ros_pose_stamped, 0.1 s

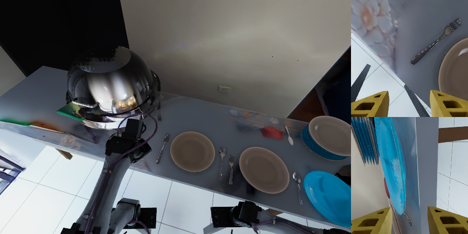R -87 -661 30, 86 -32 -39, -36 16 -92, 30. L 225 193 190, 40 -6 -91, 53 -80 29, 36. Camera -115 68 850, 63 -3 -77, -2 -100 3
right_pose: {position: {x: -0.0872, y: -0.6613, z: 0.0304}, orientation: {x: -0.466, y: 0.692, z: -0.448, w: 0.322}}
right_gripper: {position: 0.0296}
left_pose: {position: {x: 0.2253, y: 0.1932, z: 0.1905}, orientation: {x: 0.930, y: 0.304, z: 0.186, w: 0.093}}
left_gripper: {position: 0.0358}

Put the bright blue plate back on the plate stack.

right_pose: {position: {x: -0.0863, y: -0.6633, z: 0.0315}, orientation: {x: -0.474, y: 0.686, z: -0.450, w: 0.319}}
right_gripper: {position: 0.0286}
left_pose: {position: {x: 0.2252, y: 0.1935, z: 0.1903}, orientation: {x: 0.930, y: 0.304, z: 0.186, w: 0.092}}
left_gripper: {position: 0.0359}
